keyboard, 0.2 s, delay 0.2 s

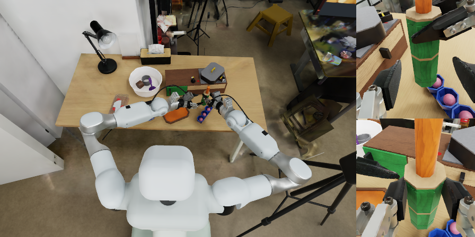R 187 1051 776, -42 38 82, 89 1 46, 38. L 151 1075 755, 81 38 45, 45 7 -89, 58. Camera 1243, 1 87 50, 100 -2 0

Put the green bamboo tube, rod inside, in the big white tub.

R> x38
